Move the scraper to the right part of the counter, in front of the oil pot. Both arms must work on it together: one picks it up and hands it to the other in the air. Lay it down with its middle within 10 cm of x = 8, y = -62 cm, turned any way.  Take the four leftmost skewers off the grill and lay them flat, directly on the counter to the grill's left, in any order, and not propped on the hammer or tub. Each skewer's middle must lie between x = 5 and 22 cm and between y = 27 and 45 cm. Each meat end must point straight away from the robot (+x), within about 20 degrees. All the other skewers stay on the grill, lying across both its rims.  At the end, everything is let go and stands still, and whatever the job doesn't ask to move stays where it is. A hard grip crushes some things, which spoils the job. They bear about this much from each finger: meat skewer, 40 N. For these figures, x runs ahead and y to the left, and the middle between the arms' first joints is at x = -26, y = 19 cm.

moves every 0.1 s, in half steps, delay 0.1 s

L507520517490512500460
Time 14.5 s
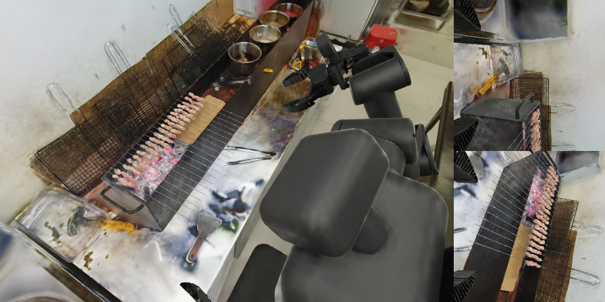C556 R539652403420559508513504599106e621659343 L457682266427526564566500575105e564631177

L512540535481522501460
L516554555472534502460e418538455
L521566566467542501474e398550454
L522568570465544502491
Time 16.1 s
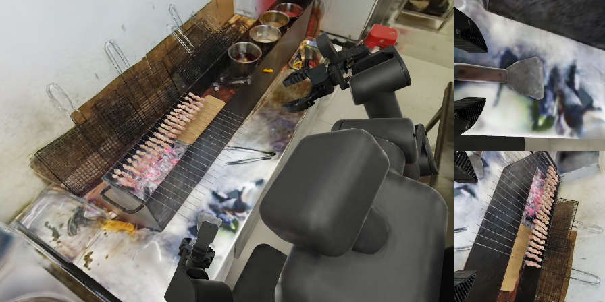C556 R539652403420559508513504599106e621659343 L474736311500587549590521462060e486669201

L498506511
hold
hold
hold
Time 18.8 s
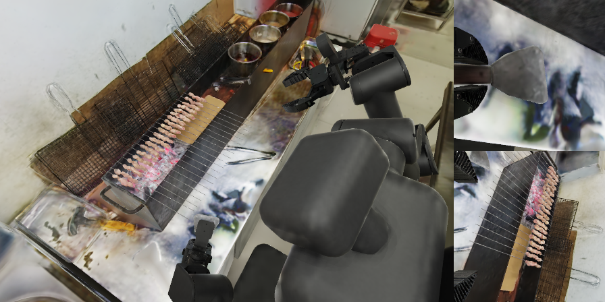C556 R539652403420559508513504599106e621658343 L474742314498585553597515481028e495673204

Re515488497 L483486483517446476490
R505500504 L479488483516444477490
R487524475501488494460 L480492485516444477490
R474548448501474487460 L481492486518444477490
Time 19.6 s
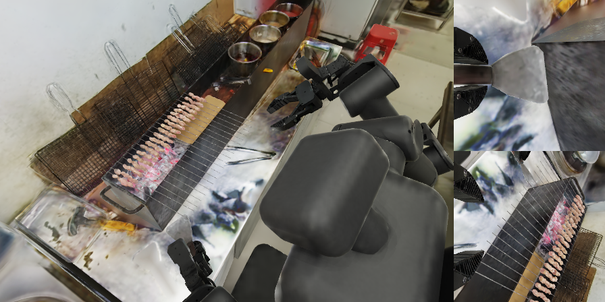C556 R531669386430570490484498599062e628653338 L466737309474572564579477557028e535675210

R460586389510470490500 L478492486518444477490
R460584386511472495500 L479492483518446477490
R460582382512476499500 L476496480517448479490
R460580379511480502500 L479496483516446477490e507492483
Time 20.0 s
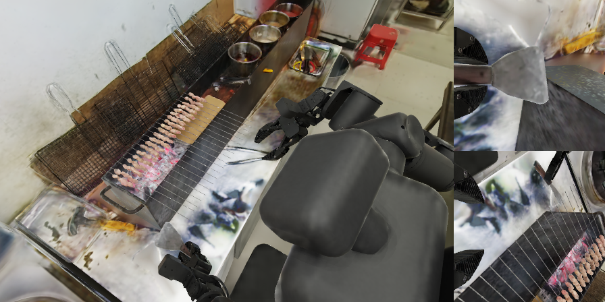C556 R523685367436576487466487593061e634647332 L461735307461569561546457578028e543673212

R457578374510482508500 L480498485516446477490e506494484
R455576375512484511500 L482496488517450479490
R452576375512486514500 L486496490517450479490
R450574374511488519500 L486494490518448477490e503498498
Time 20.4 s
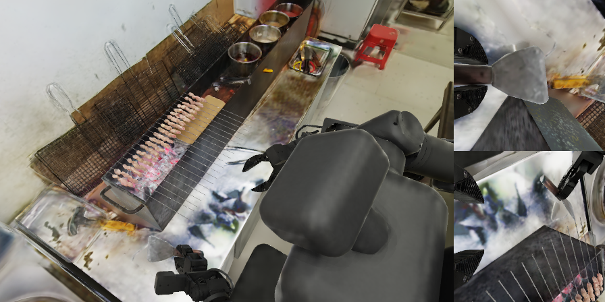C556 R513700347432572491457470585061e637642330 L456733303449569551506443582028e545671211

R443572379509490523500 L487496492518452480490e495502496
R438572385510490525500 L488496494515456483490
R426566396510492529500 L492494498511468488490
R419564400508492533500 L495494503509480492490e489506502
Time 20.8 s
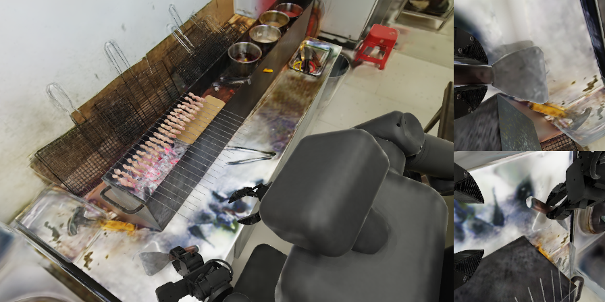C556 R502712328421562494457454578061e633647330 L454733301444571542476437574028e545671211

R411560410505492535500 L497498502504492495490e476508487
R408560423505494535500 L498498504
R418548445504496531500 L497498502
R432538457500496524500 Le470506477
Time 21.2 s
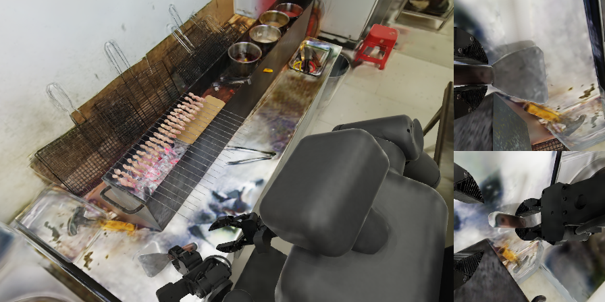C556 R482724309408539490466437570061e620662327 L453732302444572541470436571028e542672210

R463520485497500514500 Le470506477
R489508502498504504500
R501498509496506501500
R502498511494506502500
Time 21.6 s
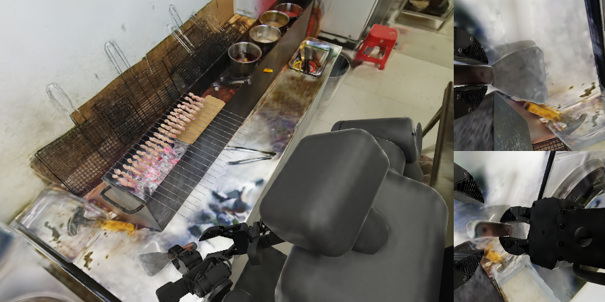C556 R477727306407534488467434568061e613667327 L453732302444572541470436571028e540673208

R502498511494506502500
R502500511496506501500
R503502508
R502500506
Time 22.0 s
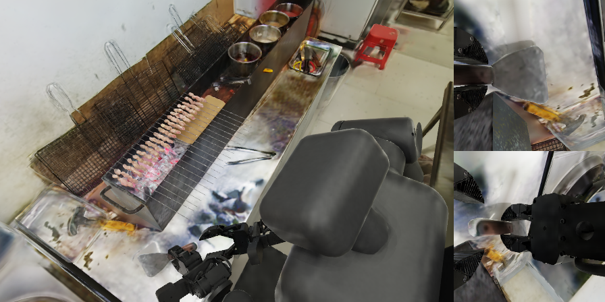C556 R477726306406534489469435569061e613667327 L453732302444572541470436570028e539673208

R501498504
hold
hold
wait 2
R480508499508500502489
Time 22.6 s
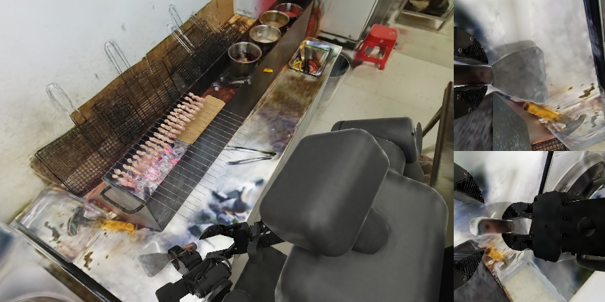C556 R477726307406533490469436570061e613667326 L453732302444572541470436570028e539673208

R462516497516500506489
R448516492518500509491
R448518492520498508500
R454516493516498506500e451524510
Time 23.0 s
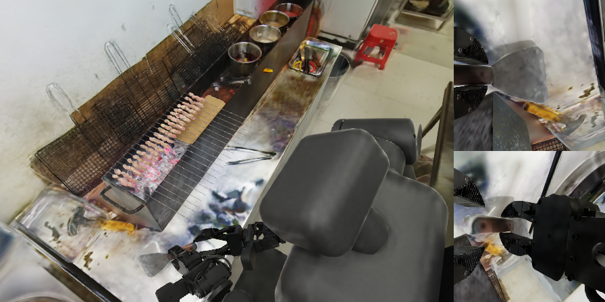C556 R470729307405531494472427562051e607671325 L453732302444572541470436570028e539673208

R461514493513500505500e456520513
R477506492508498504460
R493502493503498501460
R498498497500498500460
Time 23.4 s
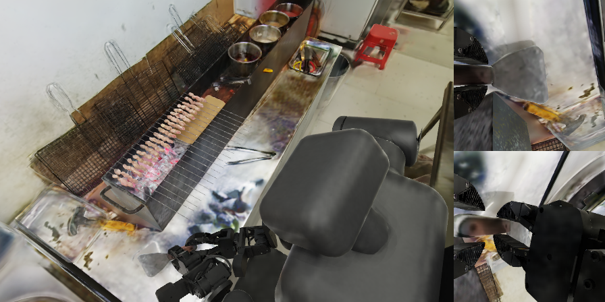C556 R464732306404528496475422557036e601674327 L453732302444572541470436570028e539673208

R498498497500498500471
R498498497501500502471
R498498497501500502471
hold
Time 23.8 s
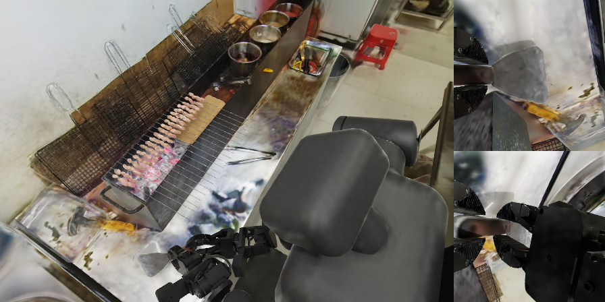C556 R464732306404528496474421556030e600674327 L453732302443572541470436570028e539673208

hold
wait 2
L503500501500500500519
L503500501500500500519
L519476489500502500516e483494461
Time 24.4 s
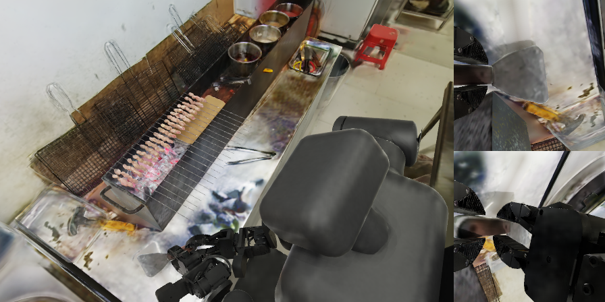C556 R464732306404528496475421556030e600674327 L453732302443572541470436570034e539673206

L532450476500502500507e482484435
R525500529498502501490e519490531 L522424482503520498481
R550500555497506502490e538480544 L507410495504538495480
R581506582498508501490 L469400497504548499484
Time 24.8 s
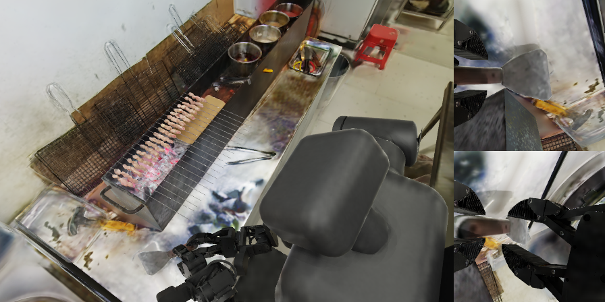C556 R467731309404526497477422557030e603672330 L459723299451573547475436573035e531670196

R596504594496510501490 L452398509507552500494
R602506609494512502490 L444402521506554501500
R601504610495514503490 L446406535506556501500
R600504613495516503490 L449420552506552501500
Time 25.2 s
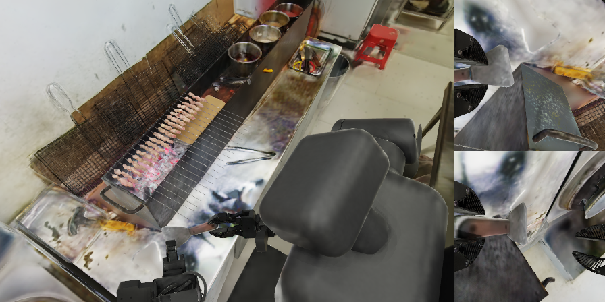C556 R487730331403523505485424563030e616663340 L454703303481572567505433574025e501665187

R600506613492518503490 L451432563504548499500
R595506617492520503490e538458523 L467444576503546498500
R591506617492522506490e530466516 L468450580504544499500
R590506623490526507490 L477458579504538499500
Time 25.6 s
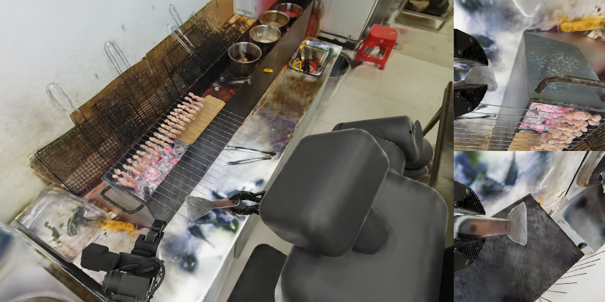C556 R505730353403519517499428570030e623655347 L449692317507570571528431566025e475660198

R588506624489526505490 L478464574503532498500
R585504623489526505490 L489480544502518499500
R584502625488528508490 L490492517
R582502626488532508490e501500497
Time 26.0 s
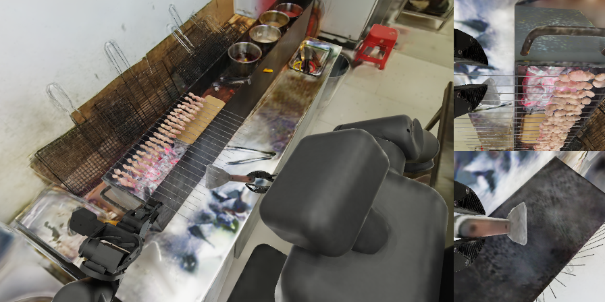C556 R521730378407515535518436575030e625652349 L446688326517569570536429561025e464657210

R579502625487532509490e497506492
R579502625484536511490
R577504629484540511490
R573502627480544514490
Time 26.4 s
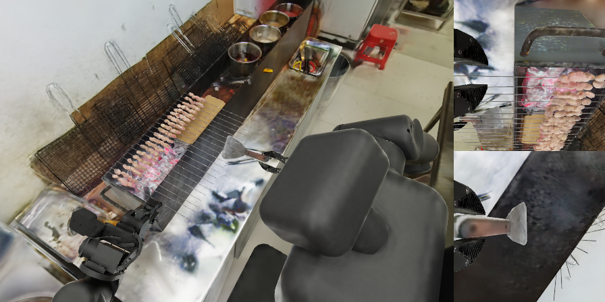C556 R535730400416513553539446575030e624653348 L446688326517569570536429561025e463657210

R570502626480548516490
R565502618478552518490e491520472
R558502613476552519490e494518470
R553500605476554519490
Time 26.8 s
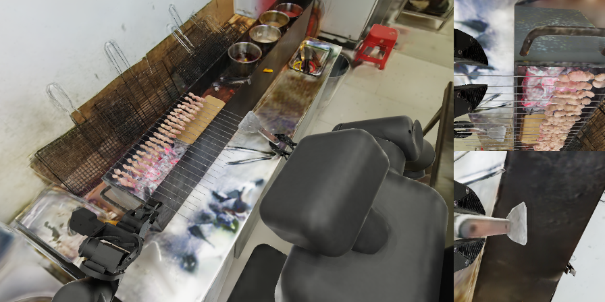C556 R551732428442517580573467560030e622656346 L446687326517569570536429561025e463657210

R549500602476554519490
R539496595478552520490
R539496595478552520490
R537504596478550520490e466526504
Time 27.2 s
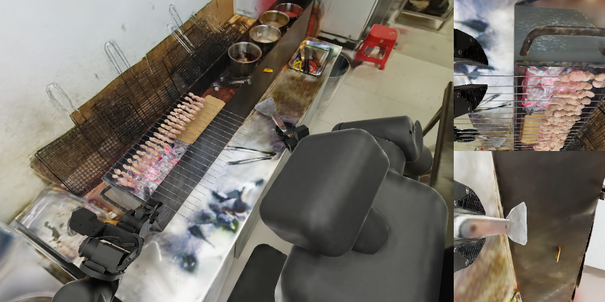C556 R562733448474527593594486530030e619659345 L446687326517569570536429561025e463657210

R538512600479550519490e451534510
R535526593484540516490
R529536584489528512490
R523550562493518507490
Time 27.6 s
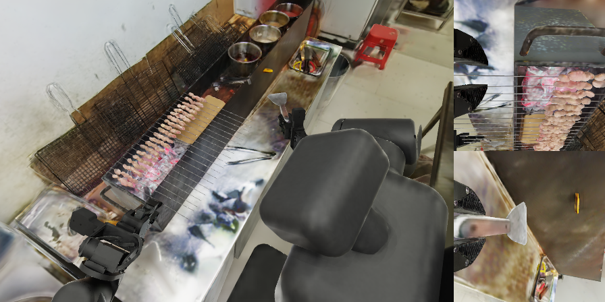C556 R570740465497538593600499504030e609665348 L446687326517569570536429561025e463657210

R519550548497510502490
R513548537
R512544531
R505526518500502500521
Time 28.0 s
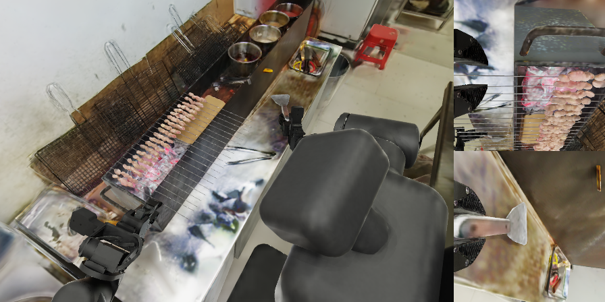C556 R573750473500539592600500500030e597669353 L446687326517569570536429561025e463657210

R500510507500502500521
R498500504501500502519
R500502500500498500508
R502502499
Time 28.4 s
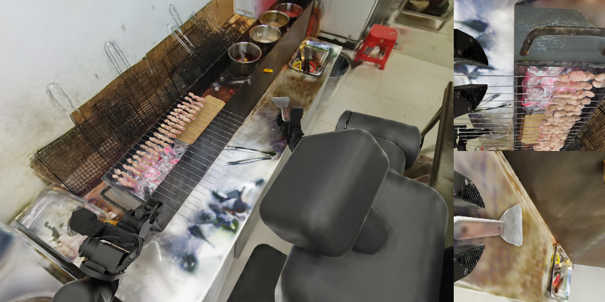C556 R573751474501539592600500499049e593670355 L446687326517569570536429561025e463657210

hold
hold
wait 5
R502468492 L502510511
R502438482 L508520522
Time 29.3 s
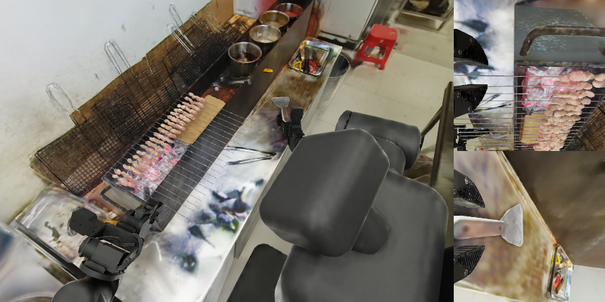C556 R573750473500539592600500500050e595669354 L446688327517569570536429561025e464657211

R501416463 L510524525
R501414446 L509522523
R503424442 L506520520
R506436445e564468456 L506518520
